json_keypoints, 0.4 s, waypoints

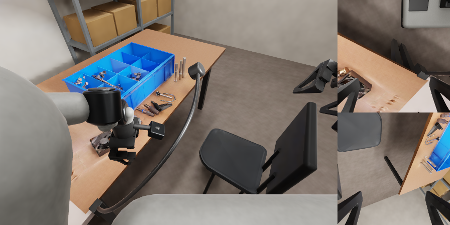R 358 -277 378, 53 21 -82, 34 84 43, 81. L 342 179 184, -3 -1 -100, -100 -1 3, 89. Base. Camera 63 62 634, 70 -1 -72, 0 -100 1
{"right": {"points": [294.3, -302.1, 476.1, 341.0, -319.0, 355.8, 374.9, -234.7, 399.4]}, "left": {"points": [345.2, 179.6, 303.7, 287.3, 178.2, 185.3, 396.6, 179.3, 182.3]}, "base": [0.0, 0.0, 0.000]}

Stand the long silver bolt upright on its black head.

{"right": {"points": [323.9, -347.7, 453.9, 369.7, -333.3, 334.6, 419.5, -284.9, 395.3]}, "left": {"points": [345.2, 179.7, 303.7, 287.0, 178.3, 185.3, 396.9, 179.3, 182.2]}}
